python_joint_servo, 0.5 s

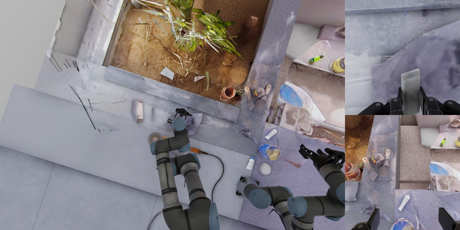R joints -71 -53 -111 -77 81 15, 379 -360 425, 50 1 -87, 2 -100 0, 87. L joints -59 -65 -144 -61 90 34, 296 327 92, 0 1 -100, -6 -100 -1, 27. Camera 282 353 1422, 5 2 -100, 30 -95 0
right.servo_j([-1.243, -0.931, -1.941, -1.339, 1.420, 0.262])
right.gripper.move(0.087)
left.servo_j([-1.032, -1.143, -2.511, -1.058, 1.576, 0.590])
left.gripper.move(0.027)

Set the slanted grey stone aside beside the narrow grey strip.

right.gripper.move(0.088)
left.servo_j([-1.002, -1.152, -2.494, -1.066, 1.576, 0.619])
left.gripper.move(0.000)
